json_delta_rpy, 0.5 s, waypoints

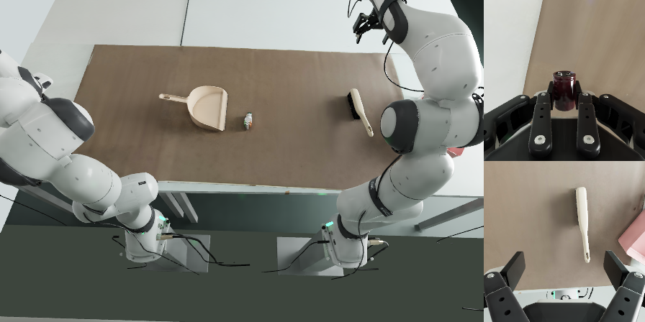R 548 -423 372, -2 -3 -100, -6 -100 4, 88. L 333 766 128, -1 -1 -100, 28 -96 0, 29. Camera -276 13 1060, 44 1 -90, 3 -100 1

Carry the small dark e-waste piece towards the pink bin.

{"left": {"position": {"x": 2.6, "y": -214.4, "z": 2.2}, "rotation": {"roll": 0.3, "pitch": -1.0, "yaw": -6.0}, "grip": 0.00}}
